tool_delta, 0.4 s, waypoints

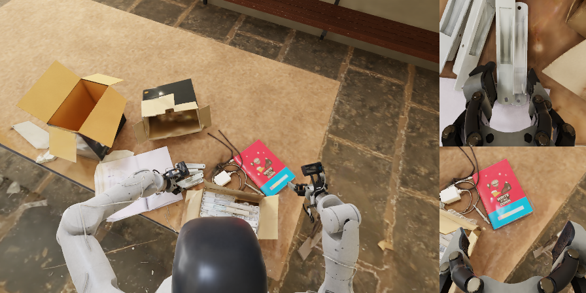R 347 971 387, -20 60 78, 97 1 24, 121. L -161 1203 445, 51 82 27, 46 1 -89, 41. Camera 1225, 2 88 48, 100 -2 0

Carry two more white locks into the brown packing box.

L510500455499499500459
